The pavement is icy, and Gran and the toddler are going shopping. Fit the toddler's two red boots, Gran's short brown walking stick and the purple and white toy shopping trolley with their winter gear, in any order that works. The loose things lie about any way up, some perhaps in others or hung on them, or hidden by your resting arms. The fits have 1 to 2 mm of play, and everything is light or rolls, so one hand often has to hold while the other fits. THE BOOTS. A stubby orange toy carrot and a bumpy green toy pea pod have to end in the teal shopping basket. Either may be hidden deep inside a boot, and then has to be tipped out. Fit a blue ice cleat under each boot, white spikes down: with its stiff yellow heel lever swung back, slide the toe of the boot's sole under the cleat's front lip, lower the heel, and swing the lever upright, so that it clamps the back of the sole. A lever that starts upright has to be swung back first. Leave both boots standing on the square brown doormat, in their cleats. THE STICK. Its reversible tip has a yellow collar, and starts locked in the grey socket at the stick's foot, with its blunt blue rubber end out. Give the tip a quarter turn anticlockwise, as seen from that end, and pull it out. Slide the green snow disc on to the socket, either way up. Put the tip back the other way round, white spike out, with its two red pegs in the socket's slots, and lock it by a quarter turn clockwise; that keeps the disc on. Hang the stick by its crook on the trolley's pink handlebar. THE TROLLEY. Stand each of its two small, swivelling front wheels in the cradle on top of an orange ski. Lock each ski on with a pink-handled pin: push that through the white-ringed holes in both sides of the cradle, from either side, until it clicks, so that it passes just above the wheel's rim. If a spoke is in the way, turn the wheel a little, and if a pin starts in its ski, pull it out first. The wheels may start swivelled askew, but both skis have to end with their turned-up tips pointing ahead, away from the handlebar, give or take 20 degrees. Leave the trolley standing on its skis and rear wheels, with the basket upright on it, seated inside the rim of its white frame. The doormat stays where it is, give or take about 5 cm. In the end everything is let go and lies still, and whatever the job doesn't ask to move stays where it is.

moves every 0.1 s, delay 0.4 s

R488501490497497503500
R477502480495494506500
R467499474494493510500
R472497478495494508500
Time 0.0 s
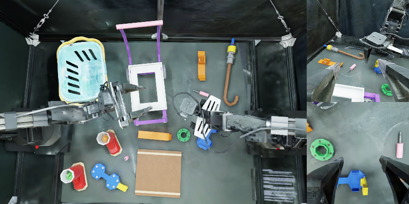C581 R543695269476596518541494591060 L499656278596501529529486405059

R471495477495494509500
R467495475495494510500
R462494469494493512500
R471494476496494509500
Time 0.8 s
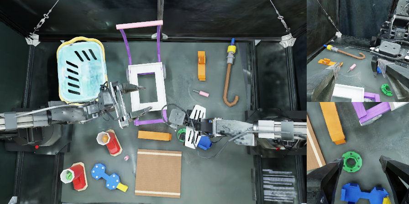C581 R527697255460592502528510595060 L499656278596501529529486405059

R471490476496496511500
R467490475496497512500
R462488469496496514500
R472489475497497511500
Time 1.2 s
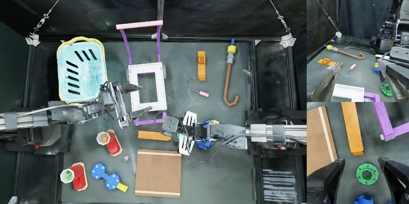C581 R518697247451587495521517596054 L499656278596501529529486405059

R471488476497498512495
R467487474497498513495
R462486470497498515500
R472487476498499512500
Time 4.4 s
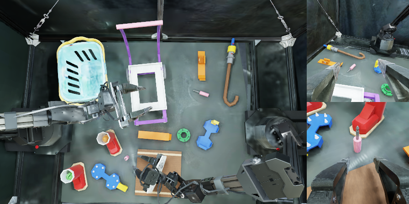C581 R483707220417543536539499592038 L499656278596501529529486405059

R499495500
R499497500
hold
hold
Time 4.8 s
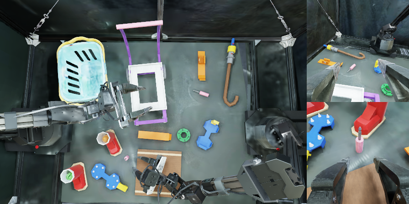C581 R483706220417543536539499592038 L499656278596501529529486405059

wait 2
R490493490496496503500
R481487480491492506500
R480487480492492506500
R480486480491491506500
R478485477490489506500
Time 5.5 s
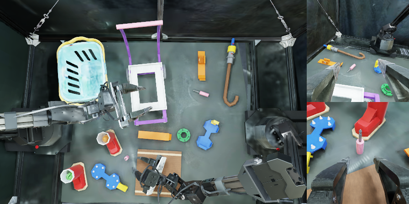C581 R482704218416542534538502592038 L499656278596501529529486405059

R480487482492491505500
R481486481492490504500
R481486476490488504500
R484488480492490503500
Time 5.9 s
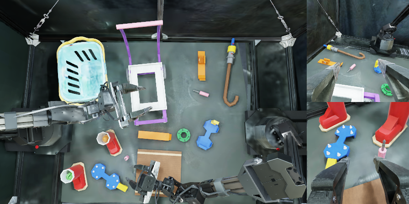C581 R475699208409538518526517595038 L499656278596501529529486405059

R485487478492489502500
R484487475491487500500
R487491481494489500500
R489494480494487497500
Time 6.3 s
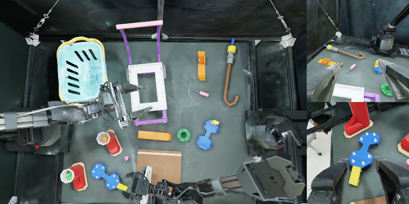C581 R468693200406533501512530594038 L499656278596501529529486405059

R490494474493485494500
R493501476495485489500
R496506480497486486500
R499516493501491483500
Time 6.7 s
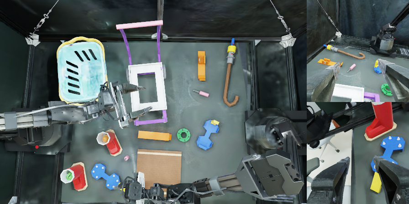C581 R464687190407532483498542591038 L499656278596501529529486405059

R501524504505496481500
R502528514507501481500
R501526517509504486500
R501526523512506487500
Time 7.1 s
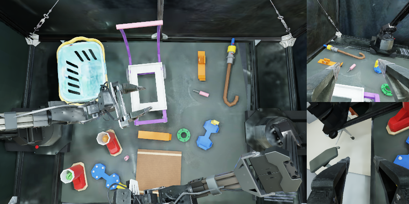C581 R463685181417543465489550586038 L499656278596501529529486405059

R504529529513509486500
R507532533513512485500
R510532534514514486500
R513532532514515487500
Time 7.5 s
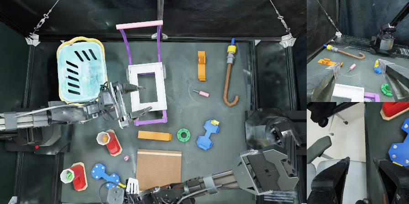C581 R464690184425559471502546589038 L499656278596501529529486405059

R516530530514515488500
R519529526514515489500
R519524526514516492500
R518520527514517494500
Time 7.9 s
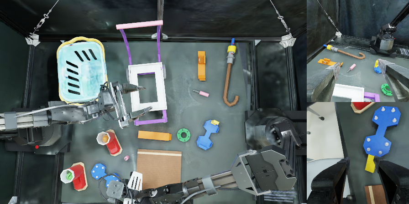C581 R467697196433574493525532592038 L499656278596501529529486405059

R512515519510511496500
R510513518510510497500
R510511519510510498500
R510510518510510498500
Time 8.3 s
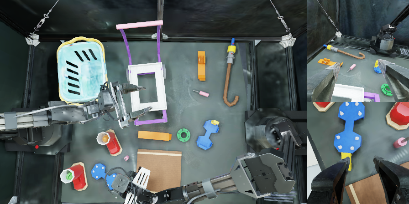C581 R473701205440578514544517588038 L499656278596501529529486405059

R508511511507506498500
R506510510506506499500
R506509509506506500500
R506509509506505499500
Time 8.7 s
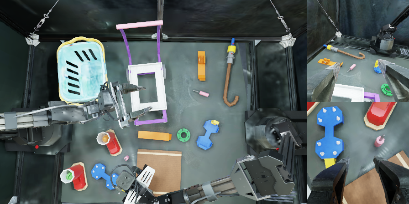C581 R476701212444576532557507582038 L499656278596501529529486405059

R506509508506504499500
R506509508505504499500
R506509509505505499500
R506509508505504499500
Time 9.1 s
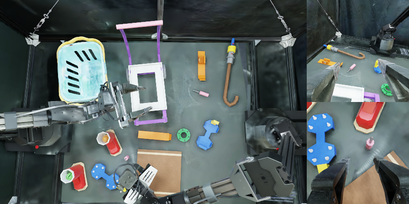C581 R477701215445574539562505578038 L499656278596501529529486405059

R505511507505503498500
R504511503504501498500
R504513502503501497500
R503511500
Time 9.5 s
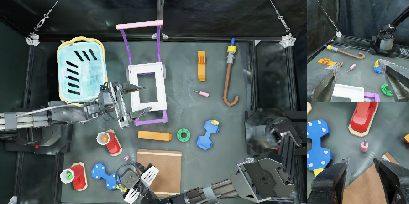C581 R478699217446571545567504574038 L499656278596501529529486405059

R503511501
R503512500502500498500
R503509500
R502505500
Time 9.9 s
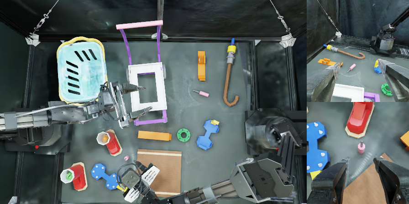C581 R479699218447570547568502573038 L499656278596501529529486405059

R501503501
R501502501
hold
hold
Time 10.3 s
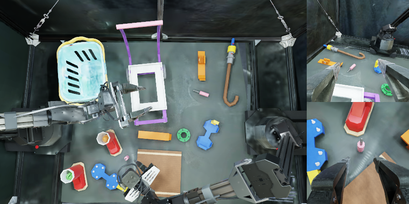C581 R479701218447570548568501573038 L499656278596501529529486405059

hold
R497510503
R493517506
R492518506
R491514509
R489509511
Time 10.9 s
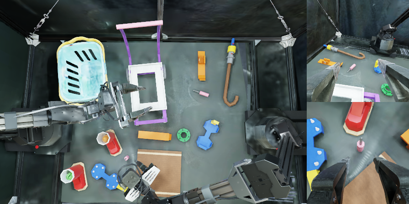C581 R479702218448570549568500573038 L499656278596501529529486405059

R489507512
R491502510
R492501507
R492501507
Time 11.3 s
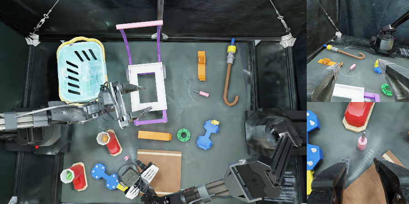C581 R478709219448570548567499574038 L499656278596501529529486405059

R492502508
R492502509
R491503509
R492502508
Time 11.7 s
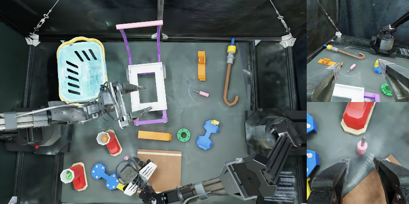C581 R476711220448570548567499574038 L499656278596501529529486405059

R494500507
R494497506
R495497505
R496497504
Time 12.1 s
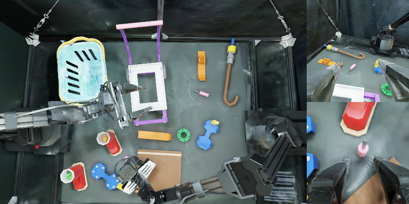C581 R475713221448570549568499574038 L499656278596501529529486405059

R496496504
R496496504
R496497504
R498498503
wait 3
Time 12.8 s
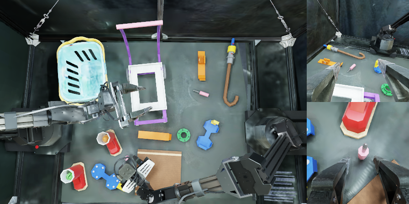C581 R474713222448570549568500573038 L499656278596501529529486405059

R500500499499500500461
R500500500499501500461
R500500500500500499477
R500500500500500500486
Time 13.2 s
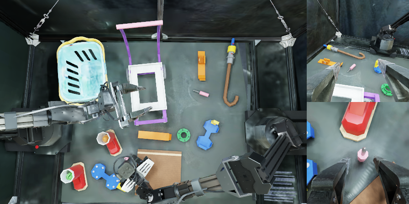C581 R474712223448570549568500573038 L499656278596501529529486405059

R500501501500500500487
R501501501500500500486
hold
hold
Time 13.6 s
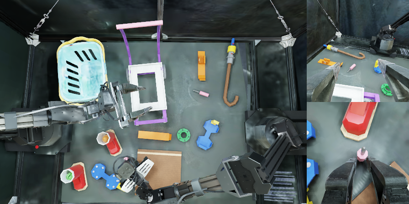C581 R474712222448570548568500573014 L499656278596501529529486405059

hold
hold
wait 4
R502481497497502499490
R504463496494503499490
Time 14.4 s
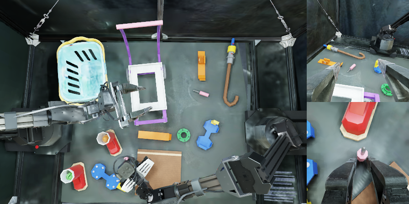C581 R474713223448570548568500573014 L499656278596501529529486405059

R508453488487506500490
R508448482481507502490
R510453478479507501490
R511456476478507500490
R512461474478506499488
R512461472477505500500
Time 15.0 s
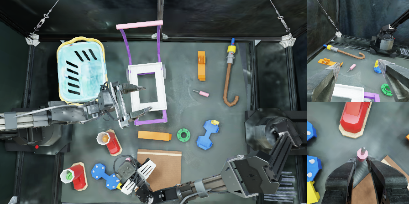C581 R478704220453577543573507568014 L499656278596501529529486405059

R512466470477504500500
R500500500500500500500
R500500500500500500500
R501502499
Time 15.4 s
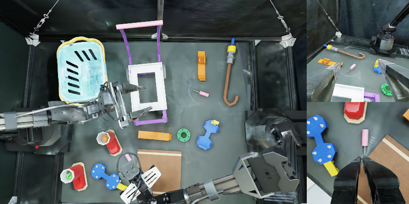C581 R483694212459588525579520558000 L499656278596501529529486405059

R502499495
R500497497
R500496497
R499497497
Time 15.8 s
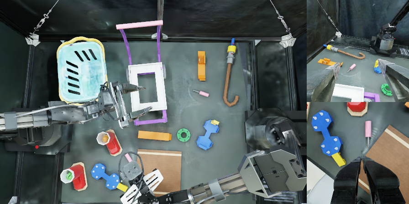C581 R484692210459589521580524555000 L499656278596501529529486405059

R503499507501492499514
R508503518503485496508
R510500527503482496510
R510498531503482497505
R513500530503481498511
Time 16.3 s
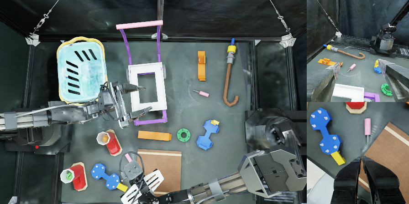C581 R485693210460589520579522557003 L499656278596501529529486405059

R515501527503481498508
R518501527503480499512
R519501527503480499509
R521503528503481500513
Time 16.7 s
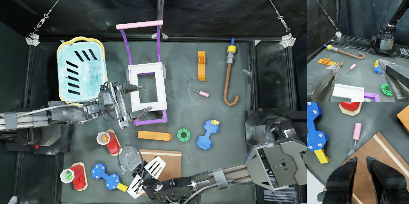C581 R489695220462591515564514576016 L499656278596501529529486405059

R523504528504481500509
R523504526504482501512
R521504523504485501509
R518503518503488501505
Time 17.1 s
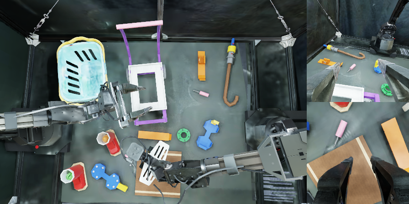C581 R496697230461592509542509590032 L499656278596501529529486405059

R514502513502490501509
R512503510501492501509
R510502508501494501505
R508501507501496501500
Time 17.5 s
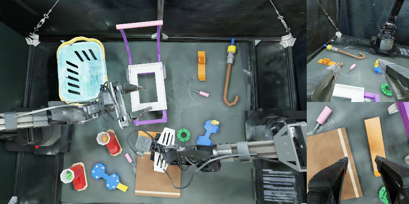C581 R503699239459591506523504597044 L499656278596501529529486405059

R506501505501496501500
R505502504500496501500
R505501504500497501500
R505502505500497500500
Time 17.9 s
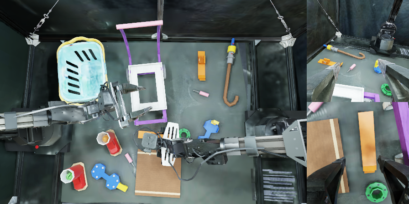C581 R507699243458591505514501599053 L499656278596501529529486405059

R504501504501497500500
R503502503
hold
hold
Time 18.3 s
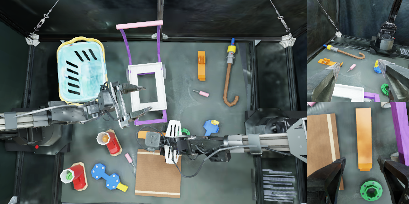C581 R509700244458591504509500600053 L499656278596501529529486405059

hold
hold
hold
hold
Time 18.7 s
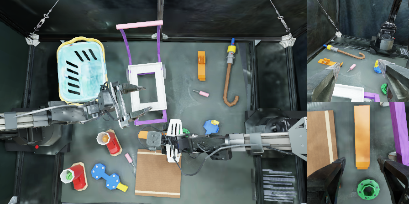C581 R510700245458591504508500600053 L499656278596501529529486405059

R497511501
R495519502
R495523503
R496524502
R496522502
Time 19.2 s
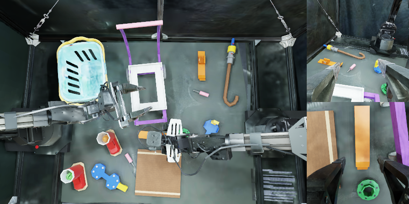C581 R509700245457590503508500600053 L499656278596501529529486405059

R496519501
R497515500
R496512500
R495511500
